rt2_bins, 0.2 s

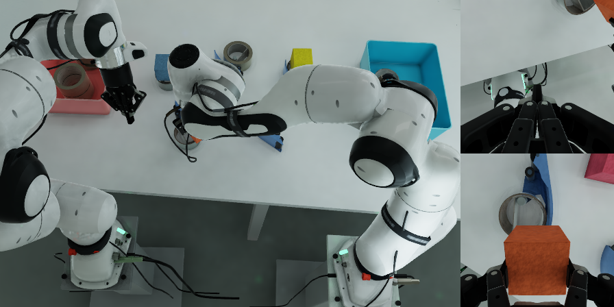R 302 123 120, 1 -3 -100, 68 -73 3, 61. L 266 302 200, -48 -17 -86, -13 -96 25, 0. Camera -246 -4 1195, 40 2 -92, 8 -100 1

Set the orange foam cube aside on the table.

0 121 111 116 129 129 127 194 128 128 128 128 128 128 255
